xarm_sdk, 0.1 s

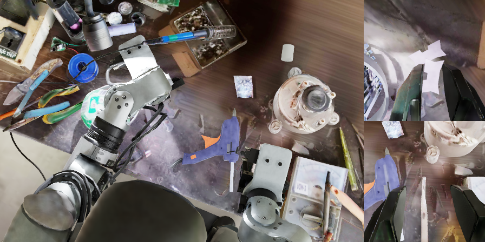R 232 -114 89, 66 8 -75, 12 -99 0, 44. L 296 123 25, 22 8 -97, 75 -65 11, 19. Camera 111 -7 1017, 14 6 -99, 39 -92 0
right.set_servo_cartesian([231.9, -114.5, 89.1, 180.0, -41.6, 7.0])
right.set_gripper_position(457)
left.set_servo_cartesian([295.9, 122.8, 25.1, 173.3, -11.7, 50.6])
left.set_gripper_position(199)

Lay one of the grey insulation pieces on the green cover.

right.set_servo_cartesian([232.0, -114.4, 89.1, 180.0, -41.6, 6.9])
right.set_gripper_position(460)
left.set_servo_cartesian([288.1, 109.1, 28.8, 171.9, -13.8, 48.3])
left.set_gripper_position(139)
